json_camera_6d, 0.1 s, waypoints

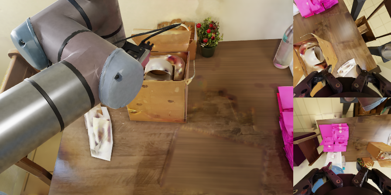R 448 -81 475, 12 12 99, -99 -3 12, 87. L -64 -18 699, 9 57 82, -49 74 -46, 87. Camera 814, -10 -58 -81
{"right": {"position": [0.448, -0.081, 0.475], "rotation": [-0.042, 0.993, -0.111, -0.992, -0.028, 0.125], "gripper": 0.087}, "left": {"position": [-0.064, -0.018, 0.699], "rotation": [0.867, 0.362, -0.342, -0.491, 0.741, -0.459], "gripper": 0.087}}

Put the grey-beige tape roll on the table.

{"right": {"position": [0.448, -0.081, 0.475], "rotation": [-0.042, 0.993, -0.111, -0.992, -0.028, 0.125], "gripper": 0.087}, "left": {"position": [0.013, -0.100, 0.724], "rotation": [0.956, 0.174, -0.236, -0.277, 0.799, -0.534], "gripper": 0.088}}
